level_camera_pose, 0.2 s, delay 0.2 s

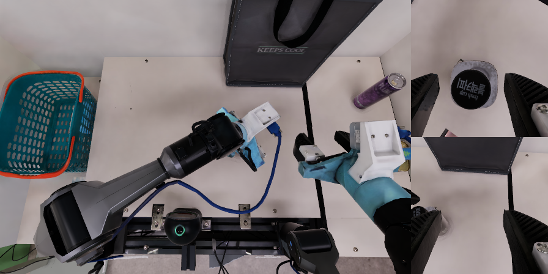R 242 429 117, -5 69 72, 100 0 7, 67. L 112 561 159, 37 90 24, 54 0 -84, 70. Camera 863, -1 96 27, 100 1 0
R561607279495569572600500507067 L528640290537590524554500416070

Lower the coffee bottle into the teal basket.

R561607279495569572600500507068 L528640290537590524554500416014
